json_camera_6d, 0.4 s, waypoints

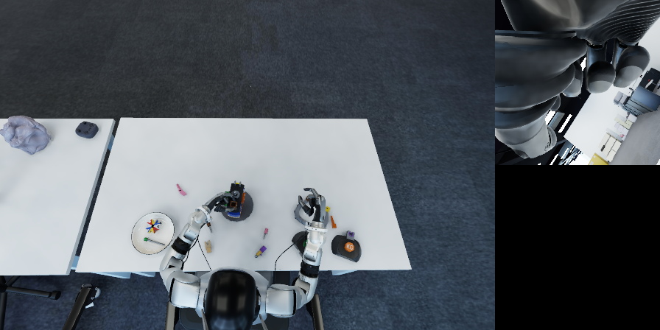R 202 105 913, -80 -60 9, 58 -80 -16, 25, tips -40 75 129, -38 113 129, -32 75 77, -47 78 73, -57 81 60. L -59 163 1023, 95 26 18, 15 -86 49, 26, tips 13 77 131, 11 116 130, 14 81 76, 29 84 75, 42 84 66. Camera 1121, 2 -48 -88
{"right": {"position": [0.202, 0.105, 0.913], "rotation": [-0.168, 0.081, -0.982, 0.581, -0.797, -0.165], "gripper": 0.025, "thumb": [-0.040, 0.075, 0.129], "index": [-0.038, 0.113, 0.129], "middle": [-0.032, 0.075, 0.077], "ring": [-0.047, 0.078, 0.073], "little": [-0.057, 0.081, 0.060]}, "left": {"position": [-0.059, 0.163, 1.023], "rotation": [-0.281, 0.434, 0.856, 0.148, -0.862, 0.485], "gripper": 0.026, "thumb": [0.013, 0.077, 0.131], "index": [0.011, 0.116, 0.130], "middle": [0.014, 0.081, 0.076], "ring": [0.029, 0.084, 0.075], "little": [0.042, 0.084, 0.066]}}

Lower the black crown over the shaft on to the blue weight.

{"right": {"position": [0.201, 0.106, 0.913], "rotation": [-0.170, 0.085, -0.982, 0.583, -0.794, -0.170], "gripper": 0.028, "thumb": [-0.040, 0.076, 0.128], "index": [-0.038, 0.112, 0.128], "middle": [-0.032, 0.075, 0.077], "ring": [-0.047, 0.078, 0.073], "little": [-0.057, 0.081, 0.060]}, "left": {"position": [-0.058, 0.166, 1.025], "rotation": [-0.273, 0.428, 0.861, 0.148, -0.866, 0.477], "gripper": 0.000, "thumb": [0.013, 0.077, 0.131], "index": [0.011, 0.116, 0.130], "middle": [0.014, 0.081, 0.076], "ring": [0.029, 0.084, 0.075], "little": [0.042, 0.084, 0.066]}}
